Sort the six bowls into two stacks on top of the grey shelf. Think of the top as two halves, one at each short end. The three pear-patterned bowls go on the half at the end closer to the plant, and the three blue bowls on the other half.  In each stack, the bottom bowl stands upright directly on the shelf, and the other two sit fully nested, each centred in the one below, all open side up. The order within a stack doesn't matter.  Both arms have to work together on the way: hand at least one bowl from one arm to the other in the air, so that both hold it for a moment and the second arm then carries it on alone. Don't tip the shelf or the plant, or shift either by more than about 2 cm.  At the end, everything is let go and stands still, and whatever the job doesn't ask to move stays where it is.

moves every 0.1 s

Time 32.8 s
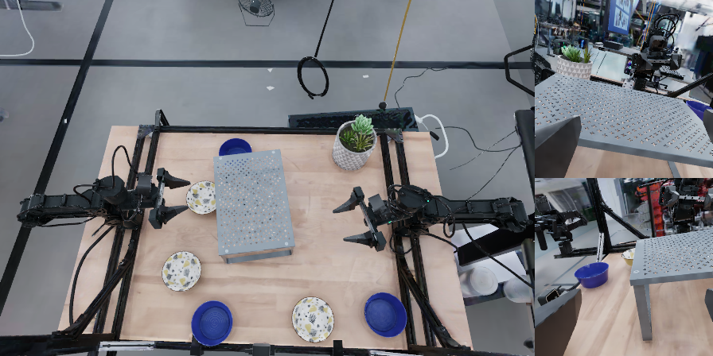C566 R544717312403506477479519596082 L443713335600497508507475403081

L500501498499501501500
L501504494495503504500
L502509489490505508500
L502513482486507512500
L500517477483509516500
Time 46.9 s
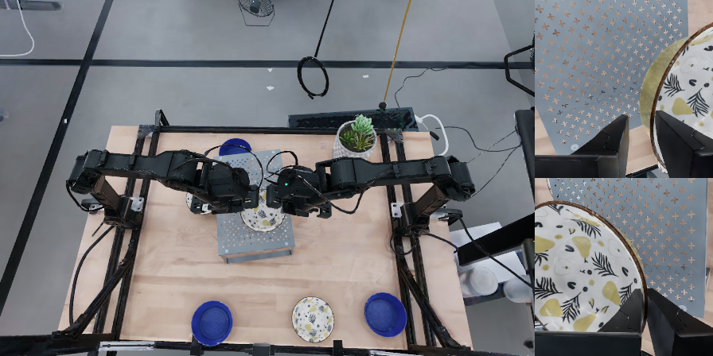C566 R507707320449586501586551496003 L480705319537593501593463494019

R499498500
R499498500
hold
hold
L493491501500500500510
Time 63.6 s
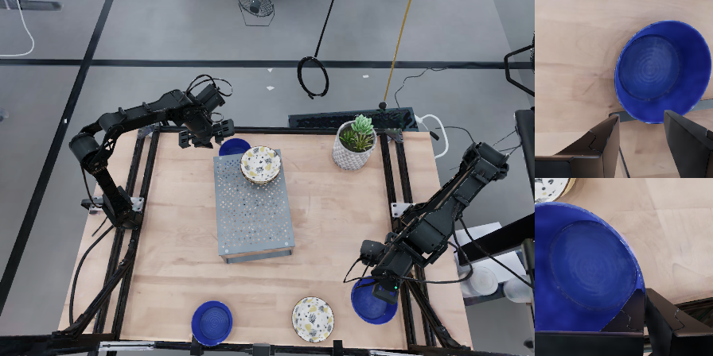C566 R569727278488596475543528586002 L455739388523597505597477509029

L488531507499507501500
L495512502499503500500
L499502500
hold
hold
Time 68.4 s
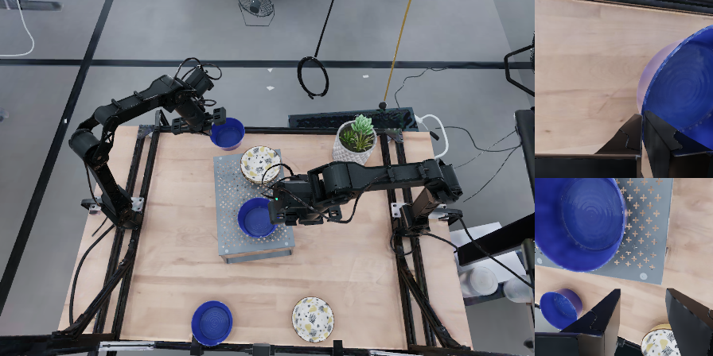C566 R515705311468594495594533512030 L450730396527596504596473504002

R530471473499491504500 L501444489500500496499
R531471472500491504500 L502444486500500497499
R531470470500491504500 L504444485500500497499
R527475474499491503500 L503453486500500497499
R523479477499490503500 L503461488500500497499
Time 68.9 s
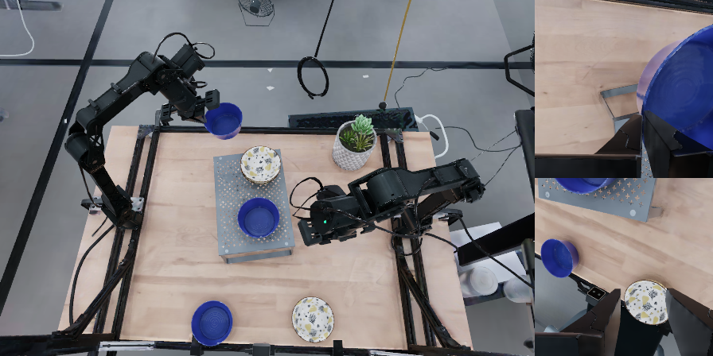C566 R529691296463592489588539526030 L452704390532595504595468503002

R513489488499495502500 L502479493
R505496495 L501493498
R500501501
hold
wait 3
R499504497500499500500
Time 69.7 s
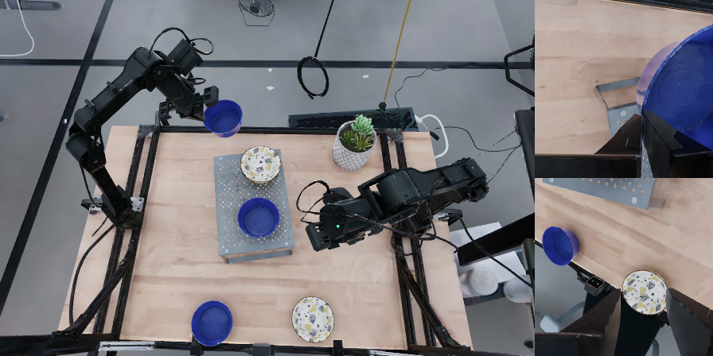C566 R531689294462592487587540529030 L452700389533594503594467503002

R495512491500497500500
R492525481500495500500
R492537474500493500500
R494548468500491500500
R499555465500490500500
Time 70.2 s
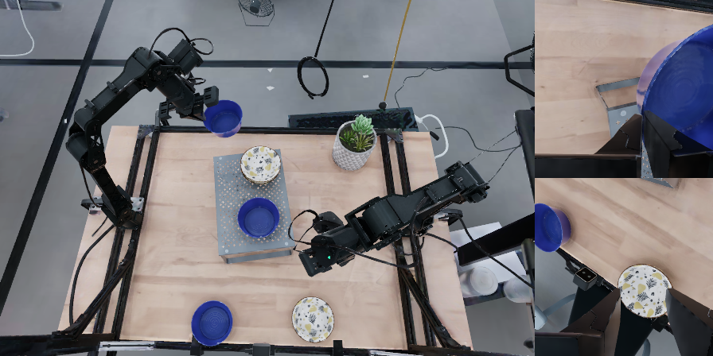C566 R528706283463592484583540538030 L452700389533594503594467503002

R505560464500489500500
R512562467500489499500
R517561472499489499500
R521555478499491500500
R521546484500492500500
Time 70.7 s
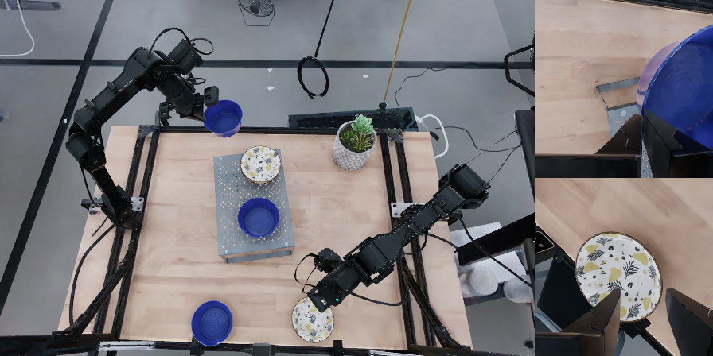C566 R535735269468592476575540552030 L452700389533594503594467503002

R518535489500494500500
R511521495500496500500
R505509499
R501502500
hold
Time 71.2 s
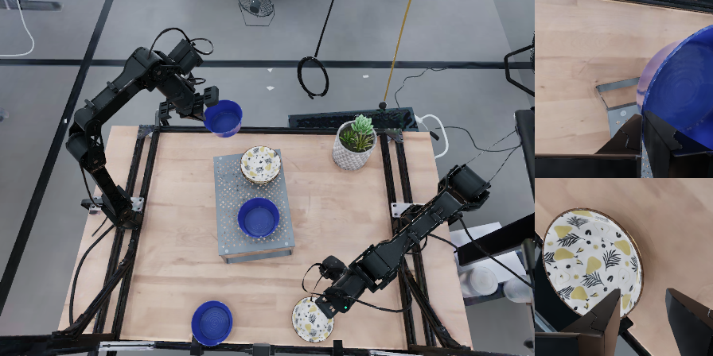C566 R539743267469592475573540556030 L452700389533594503594467503002

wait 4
L503500496
L512500487500501501499
L524500472499502501499
L534499458499504502499
L539499445499505503499
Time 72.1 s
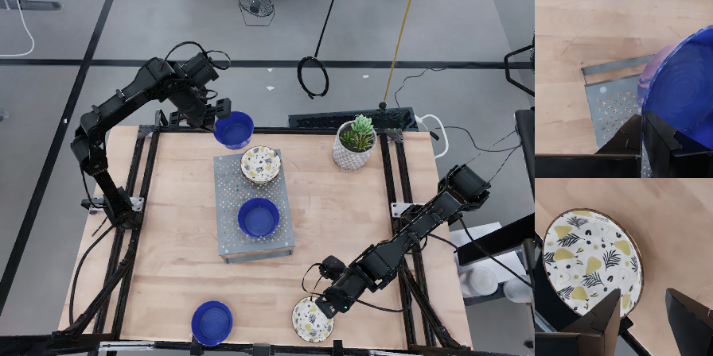C566 R539743267469592475573540556030 L462700375531595502595469500002

L539499435499505503499
L536499426499505502499
L530499422500504502499
L523500422500504501499
L515499426500504501499
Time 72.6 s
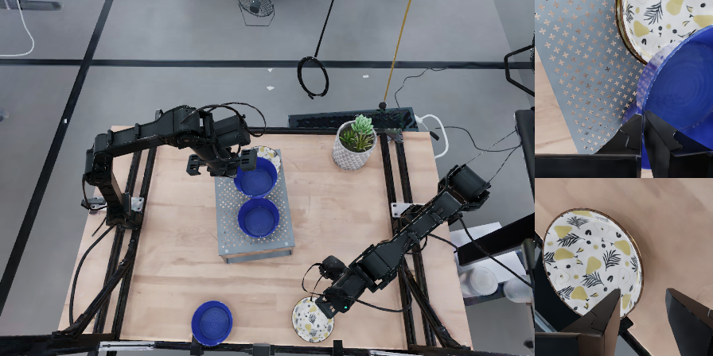C566 R539743267469592475573540556030 L476700337527596499596473492002

L508500437500504501499
L504499451
L501499471500501500499
L500500488
hold
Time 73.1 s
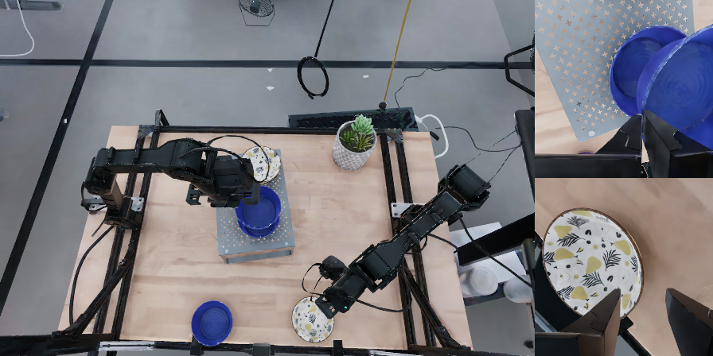C566 R539743267469592475573540556030 L477699320527596499596473488002

hold
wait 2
R500503499 L500506500
R499506498 L500512501
R499509498 L499515501
R499509498 L500515501
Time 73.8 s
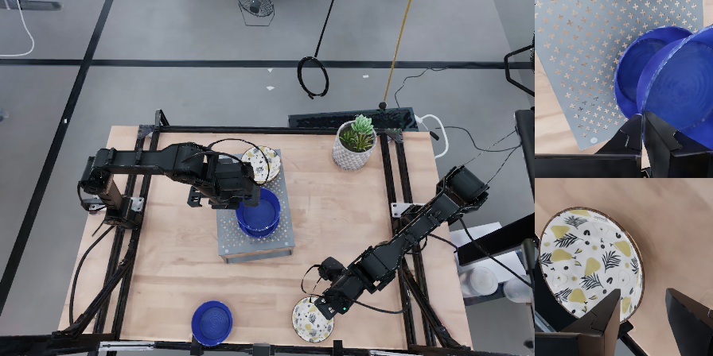C566 R538745266469592475572540556030 L477704320527596499596473489002

R500508498 L500514500500500501499
R499508498 L499514500
R499508498 L499514500
R499509498 L500514501
R499508498 L500514500500501501499
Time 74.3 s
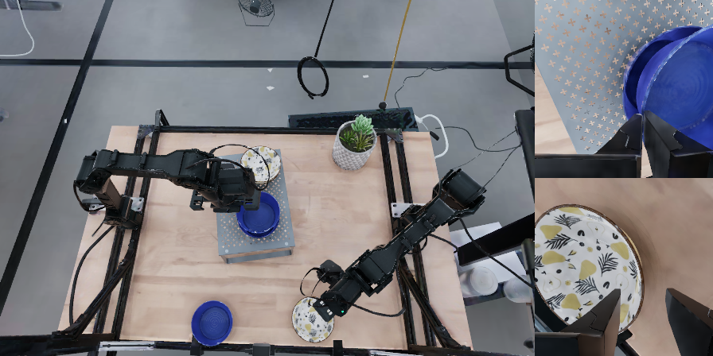C566 R538749265469592475572540556030 L477711321526597499596475489002

R499507499 L500513500
R499507498 L499513500
R499508498 L500514500
R497507498 L500513500
R499506499 L501509500
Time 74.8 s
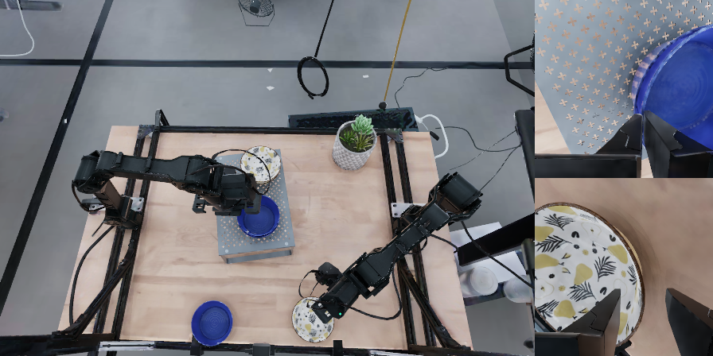C566 R537752264469592475572540556030 L477718321525597499596475488002

R499503499 L500506500
R499502500500501499471 L500502499500500500514
R500501500501501499471 L500499500500500500511
R501500500500500500482 L500499499500500500508
hold
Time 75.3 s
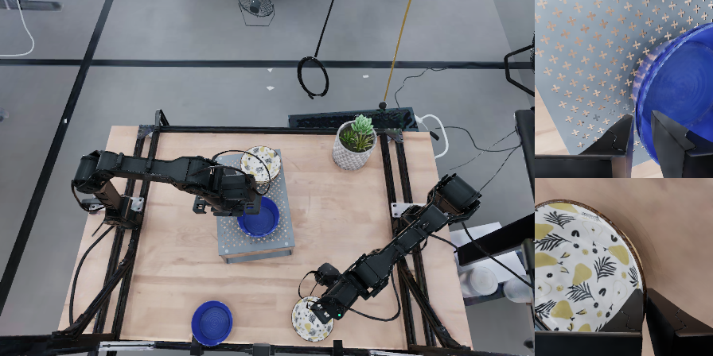C566 R537753264469592475573540556003 L477719321525597499596475488012

hold
hold
R500489500500501500498 L498494499500500500518
R500477501 L496488498500501499518
R498457504500504501498 L491478493500504497511
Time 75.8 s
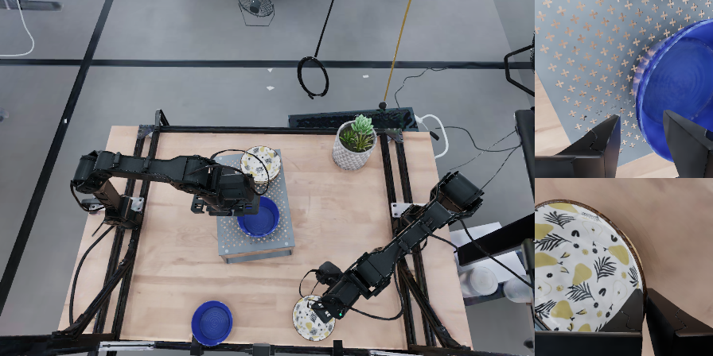C566 R537747265470592476574539555003 L475716320525597499596475487029

R495445508499508501498 L487472488499505495500
R493441515499509501498 L485469485499506494500
R492444520499509501498 L484468484499506494500
R491448527500509501498 L483469482499506494500
R490450531499509501498 L482468481499506494500
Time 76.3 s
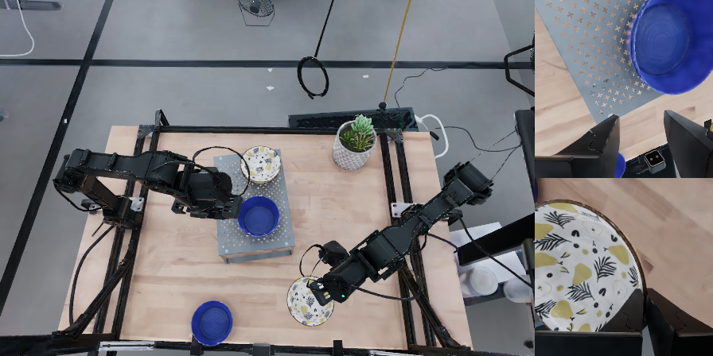C566 R534720274466592481581539543003 L468701313534594494591465478029

R488455537500509501498 L483468480499507494500
R487457539500508501498 L482468480499506494500
R488466537500509501498 L484473482498506494500
R490472532499509502498 L486478485498506494500
R494486517499505501498 L493488492499503497500
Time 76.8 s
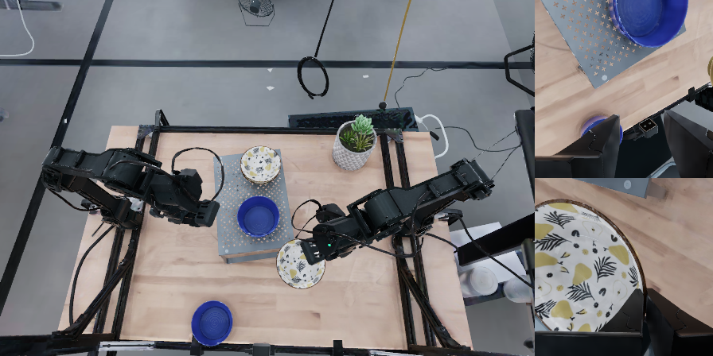C566 R529704291462592486587540530003 L460687304542590488585456470029

R498494505 L498495497
hold
hold
hold
hold
L502506495500502500500
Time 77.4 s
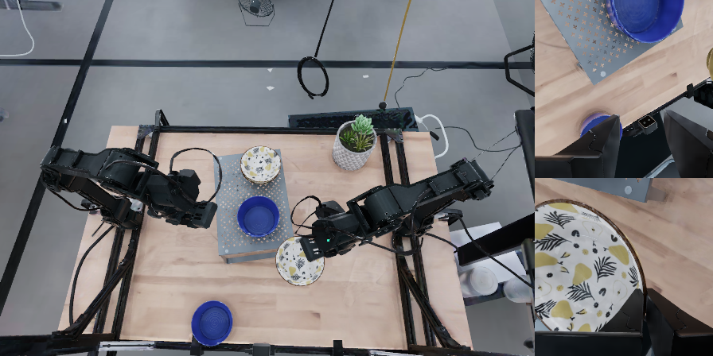C566 R529703292462592486587540530003 L460687304543590488584456470029

L505522480501506502500
L508543462502511505500
L504563446503516507500
L495578439504518508500
L482584438505519508500
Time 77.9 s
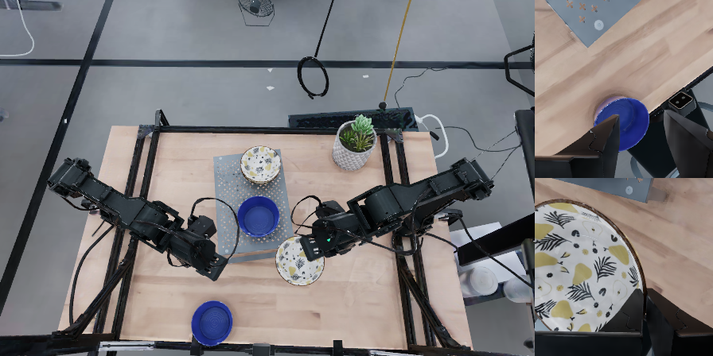C566 R529703292462591486587541530003 L459715281530594484579466448029

L470584444505519508500
L464576457505517507500
L467559472504513505500
L477536484502509503500
L491515494501503501500
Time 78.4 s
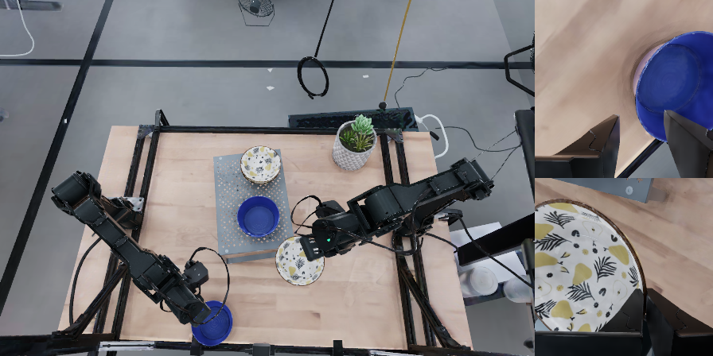C566 R529703292462591486587541529003 L444744265517597484567477429029

L498503499
hold
hold
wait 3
R495499506500502500498
R482495519500508500498
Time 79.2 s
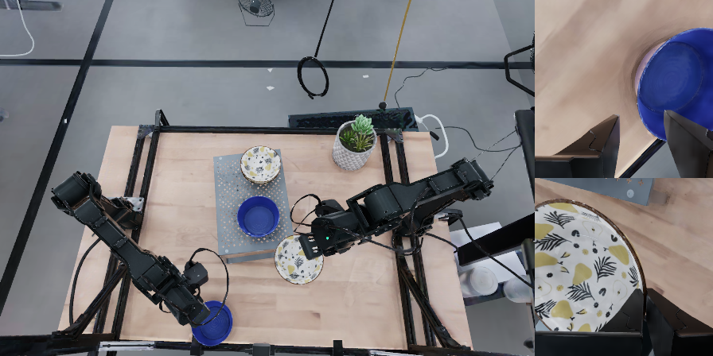C566 R527702293461591487587541527003 L444744265517597485567477429029

R466491540500516501498
R456488561500522501498
R454489579501526500498
R459489591500528500498
R469491596500528501498
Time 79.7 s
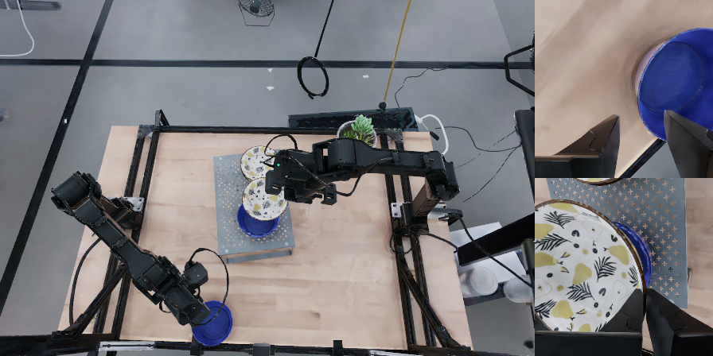C566 R508697330459591504590542490003 L444744265517597485567477429029

R481495590501525501498
R490498574501519500498
R497499546500512500498
R500499519500505500498
R500500502
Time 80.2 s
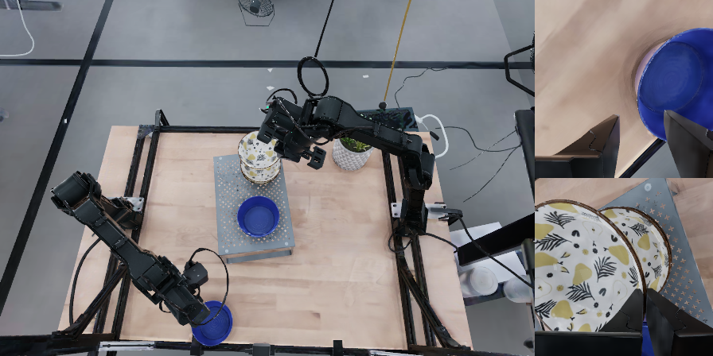C566 R506696356460591515585542469003 L444744265517597485567477429029

hold
hold
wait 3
R500506499 L502504499
R500513499499499499498 L503509498
R500515500 L503511498
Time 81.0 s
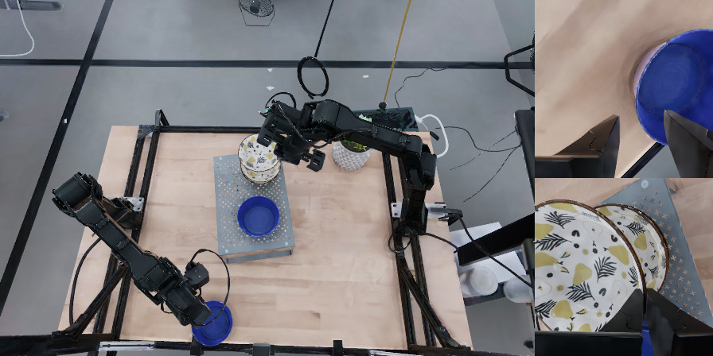C566 R506700355461591514586541470003 L444746265518597485567477429029

R500514499 L503512498
R500514499 L503511498
R500515500 L502512498
R501514500499500499498 L502512499
R500513500 L502511498
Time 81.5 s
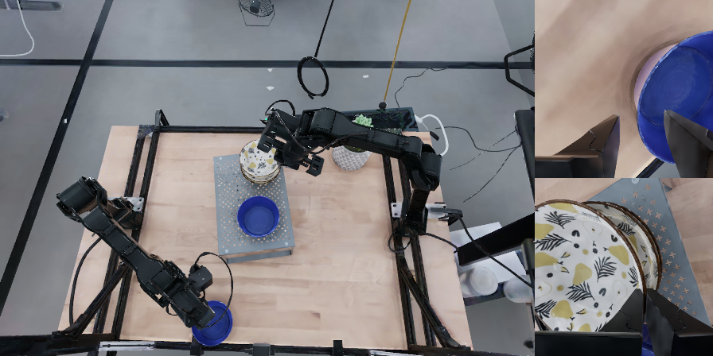C566 R506707355462592513586540470003 L446752264518597485567477430029

R501513500 L502511498
R500514500 L501512499500501500500
R500510500 L501508499
R500505500 L500504500
R501503501 L500503499
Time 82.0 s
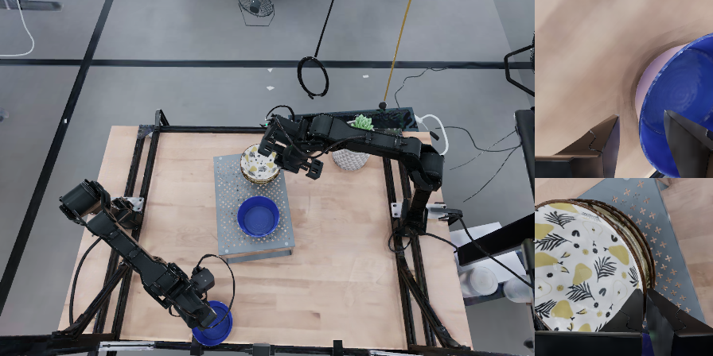C566 R506711355462592513586540470003 L446755263518597484566476429029

R500503500500500500514 L500503500500500501470
R501501501500500500510 L500502500500500501470
R501500500500500500507 L500500499499500500483
hold
hold
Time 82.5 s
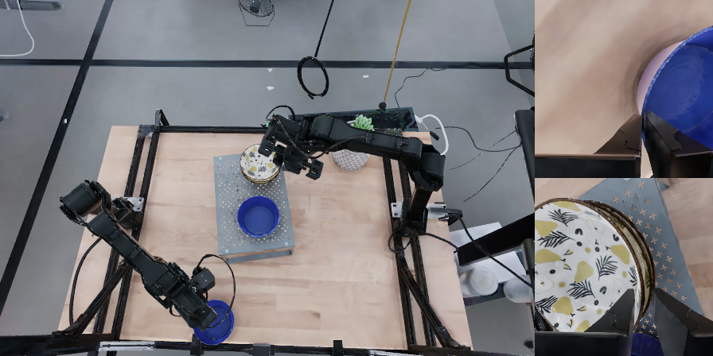C566 R506711355461591513586541470013 L446755263518597484566476429002

hold
R504495498500500500518 L500489501
R509489498500500500518 L500477501500498500499
R520478494501500503512 L503458505499495499499
R530472490502500505500 L504448510499492499499
